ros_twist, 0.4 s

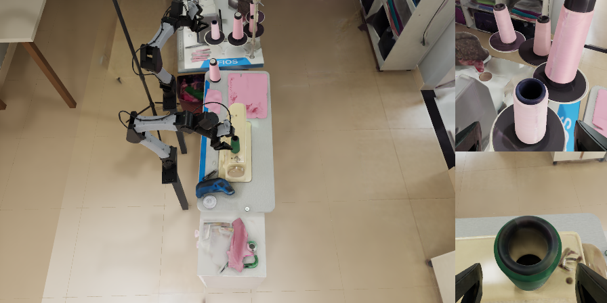R 326 -270 297, 78 -12 -61, -15 -99 0, 70. L 238 498 303, 86 34 -39, 37 -93 2, 68. Camera 262 -1008 1647, 3 45 -89, 100 -8 -1

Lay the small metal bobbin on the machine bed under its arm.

right_twist: {linear: {x: -0.061, y: -0.045, z: 0.028}, angular: {x: -0.03, y: -0.21, z: 0.19}}
right_gripper: {position: 0.046}
left_twist: {linear: {x: 0.000, y: 0.000, z: 0.000}, angular: {x: 0.00, y: 0.00, z: 0.00}}
left_gripper: {position: 0.068}
